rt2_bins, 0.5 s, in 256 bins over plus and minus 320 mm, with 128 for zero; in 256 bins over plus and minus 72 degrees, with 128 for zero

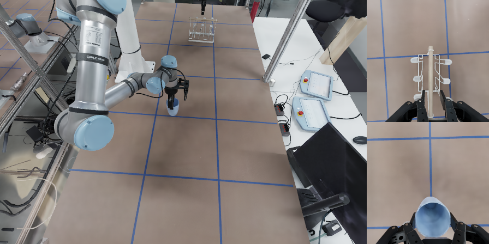R 312 -397 122, 2 0 -100, -2 -100 0, 78. L 487 518 231, 0 -1 -100, -6 -100 1, 39. Camera 412 -1135 1005, -2 57 -82, 100 6 1

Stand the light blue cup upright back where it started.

0 128 128 128 128 128 128 145 128 128 128 128 128 128 145
